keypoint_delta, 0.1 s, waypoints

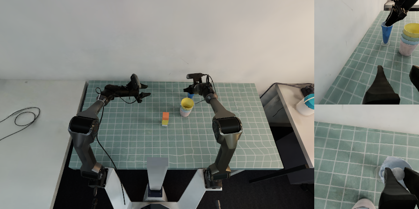R 222 891 632, -6 83 55, 99 -2 13, 21. L -57 827 576, 82 45 34, 34 9 -94, 45. Camera 1022, 0 86 51, 100 0 0

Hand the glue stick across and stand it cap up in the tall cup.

R500491498495500500504500501 L500500500502501496498499504
